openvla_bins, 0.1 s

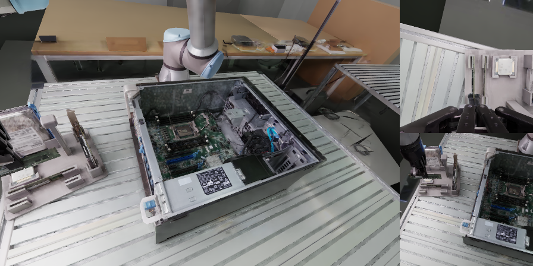R -349 55 325, -18 66 73, -60 -66 45, 2. Camera 500, 18 -66 -73

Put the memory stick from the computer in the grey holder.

127 131 132 128 128 128 0
